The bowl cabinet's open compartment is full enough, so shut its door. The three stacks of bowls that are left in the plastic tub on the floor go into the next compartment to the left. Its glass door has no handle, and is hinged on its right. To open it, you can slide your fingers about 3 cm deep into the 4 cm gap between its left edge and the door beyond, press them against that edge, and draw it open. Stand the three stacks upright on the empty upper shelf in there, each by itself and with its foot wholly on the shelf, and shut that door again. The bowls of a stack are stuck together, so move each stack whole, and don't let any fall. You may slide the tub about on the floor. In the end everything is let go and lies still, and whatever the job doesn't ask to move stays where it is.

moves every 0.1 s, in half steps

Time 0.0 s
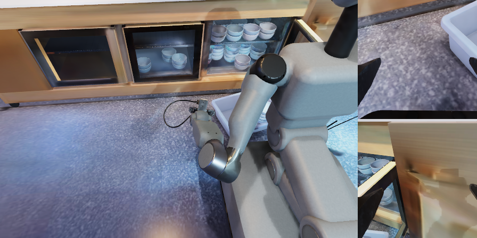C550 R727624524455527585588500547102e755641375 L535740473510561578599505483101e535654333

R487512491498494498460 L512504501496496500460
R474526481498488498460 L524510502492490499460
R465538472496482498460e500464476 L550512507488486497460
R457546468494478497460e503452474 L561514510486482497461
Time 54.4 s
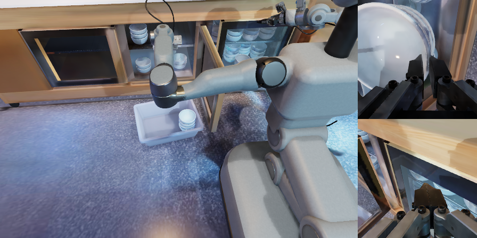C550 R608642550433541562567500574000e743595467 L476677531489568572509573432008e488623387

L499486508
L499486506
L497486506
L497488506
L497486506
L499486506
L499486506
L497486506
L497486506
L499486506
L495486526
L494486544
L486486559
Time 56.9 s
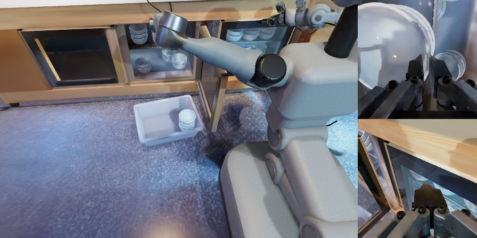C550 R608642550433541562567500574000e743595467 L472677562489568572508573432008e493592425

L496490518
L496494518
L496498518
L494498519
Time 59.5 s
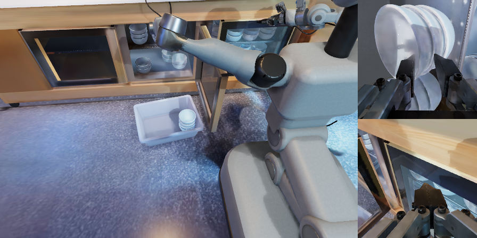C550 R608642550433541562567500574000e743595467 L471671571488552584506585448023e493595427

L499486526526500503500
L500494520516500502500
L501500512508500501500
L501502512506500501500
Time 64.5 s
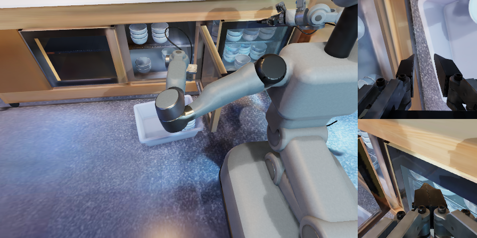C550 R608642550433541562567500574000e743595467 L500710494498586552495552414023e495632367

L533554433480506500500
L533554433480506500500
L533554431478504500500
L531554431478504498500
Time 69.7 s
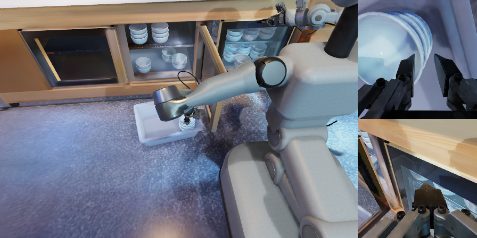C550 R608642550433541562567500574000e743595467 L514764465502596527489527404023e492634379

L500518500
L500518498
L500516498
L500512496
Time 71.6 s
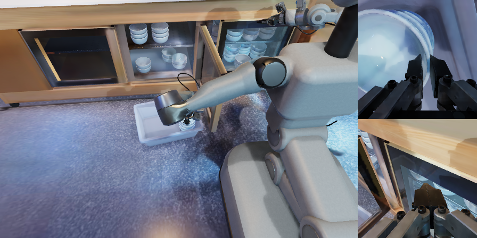C550 R608642550433541562567500574000e743595467 L514768465502596526489526404009e493638379

L500500500500500500492
L500500500500500500492
L500500500500500500492
L493484493
L483468488
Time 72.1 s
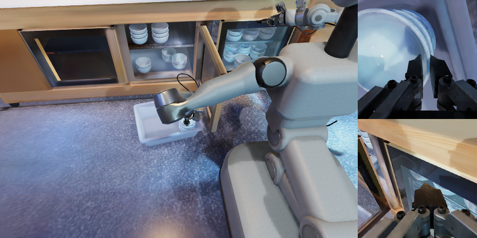C550 R608642550433541562567500574000e743595467 L513767462502597525489525404009e492634379

L478432496
L487418509
L497434514
L506420505e528522406
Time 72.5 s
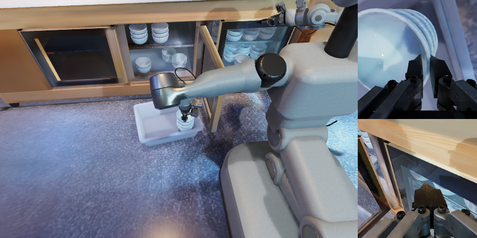C550 R608642550433541562567500574000e743595467 L510754460501597524488524404009e490621378

L501390508e539532387
L501366532508498501492
L501362534510500501492
L500370540512500499492
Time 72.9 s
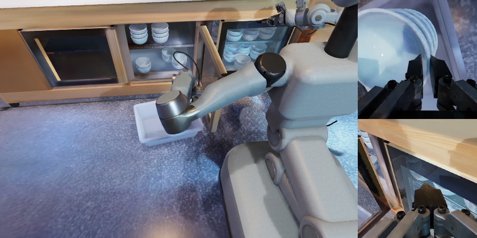C550 R608642550433541562567500574000e743595467 L510731460502597524490524403008e497626361

L499374552516500500492
L490386579522500500492
L486396597526500501492
L483408609530498501492
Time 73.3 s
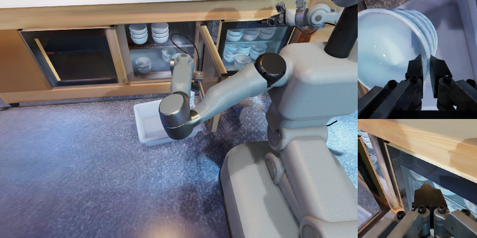C550 R608642550433541562567500574000e743595467 L508712473502593536491536407008e498629359

L481414611530498499492
L481416611530498499492
L479414612530496499492
L481412613530496499492
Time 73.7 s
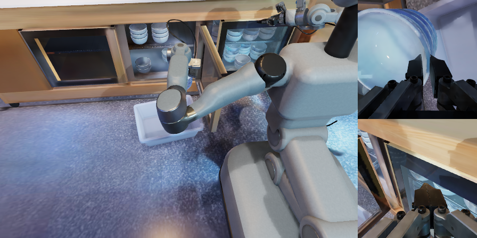C550 R608642550433541562567500574000e743595467 L505698493503585552493552415008e495629365

L481412611532498499492
L481412611532498499492
L481414607530496499492
L481414605528496499492
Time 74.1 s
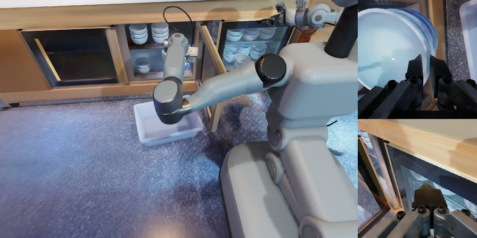C550 R608642550433541562567500574000e743595467 L502683513503574567495567426008e492627373

L481414605530498499492
L485426587526498501492
L487440567520498500492
L494462540512498499492
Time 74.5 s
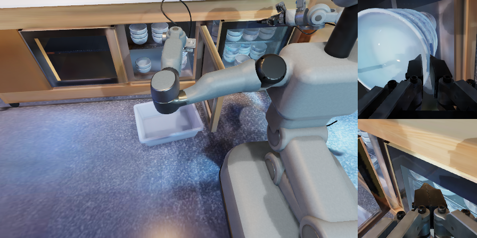C550 R608642550433541562567500574000e743595467 L500673527502565576497576435008e489623380

L496472520506498501492
L499480510
L501476512506502501492
L501476512506502501492
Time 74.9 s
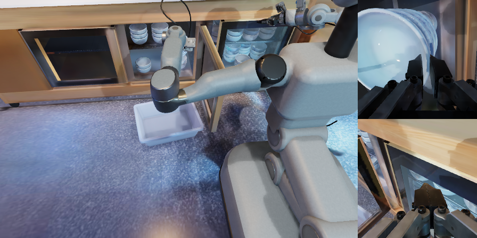C550 R608642550433541562567500574000e743595467 L500673527502565576497576435008e489623381

L501476512506500501492
L499476512506500501492
L501476512506500501492
L501476512506500501492
L501476512506500501492
L501476512506500501492
L501476512506500501492
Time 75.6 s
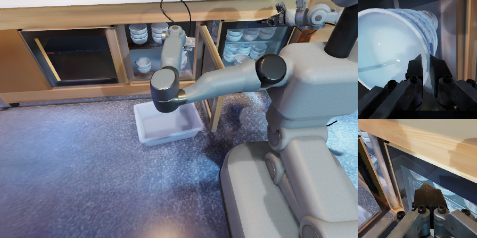C550 R608642550433541562567500574000e743595467 L499673528502565576497576435008e489623381

L501480510
L501480510
L501480510
L501486506
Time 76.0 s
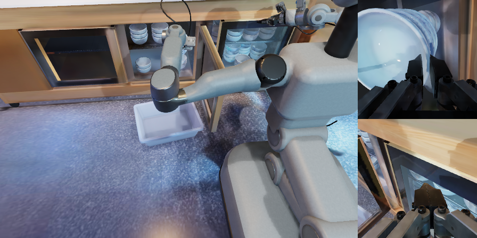C550 R608642550433541562567500574000e743595467 L499672528502564577497577436008e489622381

L502490504
L502490504
L500490504
L500490504
L500492504
L500494504
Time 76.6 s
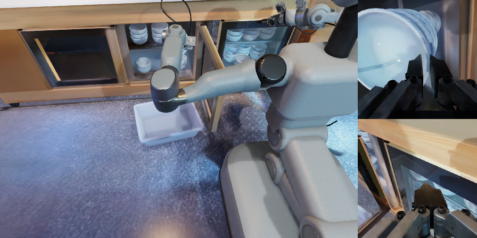C550 R608642550433541562567500574000e743595467 L499671528502564577497577436008e489623381

L500494504
L500496502
L500496502
L500496502
L500496502
hold
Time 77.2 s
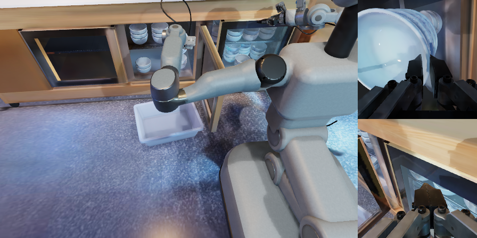C550 R608642550433541562567500574000e743595467 L499671529502563577497577437008e489622382

hold
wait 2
L500500518
L502500538
L501504552
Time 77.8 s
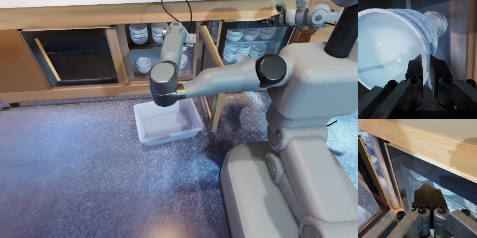C550 R608642550433541562567500574000e743595467 L500669535503562578497578438008e488618387

L498510558
L496512562
L496510562
L494512560
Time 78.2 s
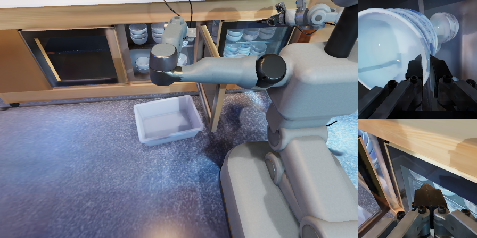C550 R608642550433541562567500574000e743595467 L502669548503562578497578438009e487609401

L493512554
L490512535
L491516527
L493516525
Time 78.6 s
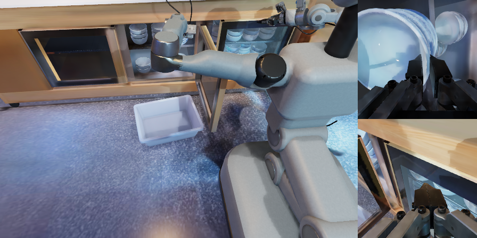C550 R608642550433541562567500574000e743595467 L502670556502563578497578437009e488604410

L496516524
L494514519
L492512515
L493508509
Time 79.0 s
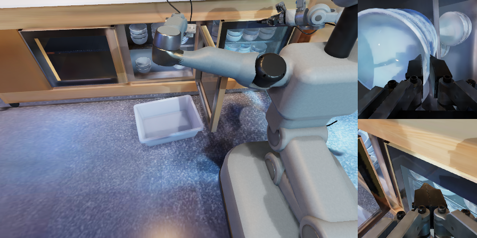C550 R608642550433541562567500574000e743595467 L502671560502563578496578437009e489602416

L493510507
L495514508
L495516508
L495516508
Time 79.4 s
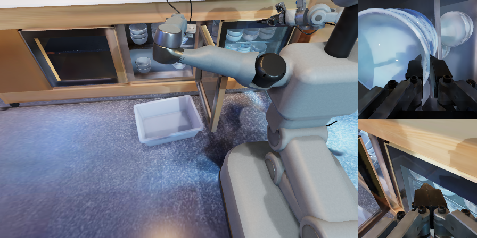C550 R608642550433541562567500574000e743595467 L502673562502563578496578437009e489601418

L494512503
L494508499
L494506497
L494506497
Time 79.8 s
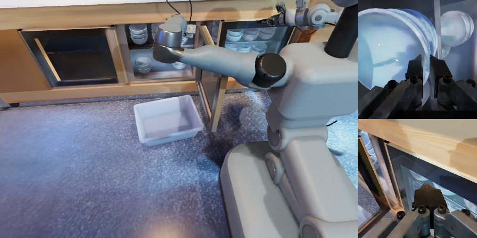C550 R608642550433541562567500574000e743595467 L501674563502563578496578437009e490601419

L496504498
L496504498
L496504498
L496504498
L496504498
L496504498
L498504498
L498504498
L498504498
L498504498
L498504498
L499496506506500499516
L501490512512500499516
L502486516518500500513
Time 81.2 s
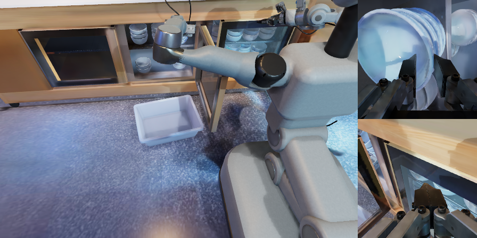C550 R608642550433541562567500574000e743595467 L501670566502556583497583444021e489602418

L506490517522500498500
L506494517526500499500
L507496515528502499500
L507500515526502499500
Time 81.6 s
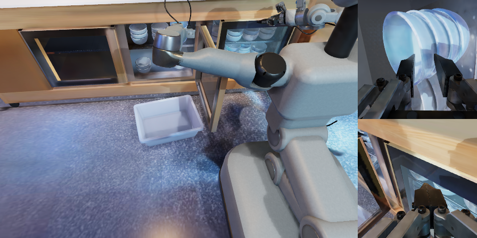C550 R608642550433541562567500574000e743595467 L501664571503536593498593464023e489605417

L504502519524500498500
L504506521518500498500
L504510517512500499500
L503510512510500501500
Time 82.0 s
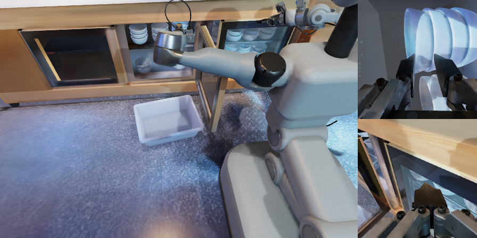C550 R608642550433541562567500574000e743595467 L501662575503521598499598479023e489606420

L503514506
L501516506500500498500
L503508510502500498500
L503510510504502500500
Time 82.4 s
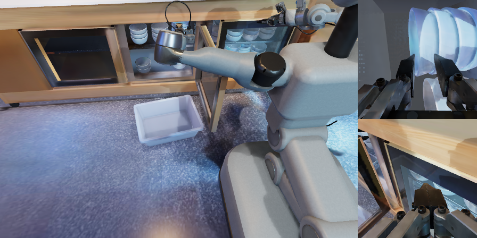C550 R608642550433541562567500574000e743595467 L502661577503517599499599483023e490607423

L503510510504502500500
L501514506
L504514502
L504514498
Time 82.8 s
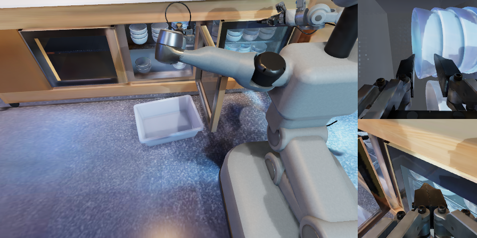C550 R608642550433541562567500574000e743595467 L502661579503514599499599486023e490607424

L502514496
L504514496
L504514496
L502514496
L502514496
L504514496
L504514496
L502514496
L502514496
L504514496
L504514496
L502508478
L500502458
L500502440
L505506430
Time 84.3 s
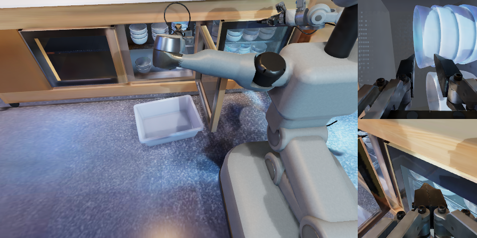C550 R608642550433541562567500574000e743595467 L500659571503514599498599486023e488608415

L507510426
L510510425
L513504427494502499500
L517498427490502499500
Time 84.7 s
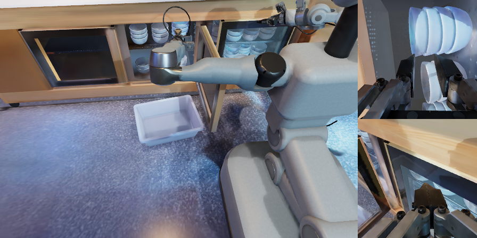C550 R608642550433541562567500574000e743595467 L500660556503517599498599483023e487612399

L525484434488504499500
L531474437488504499500
L534466441486506501500
L536464441484506500500
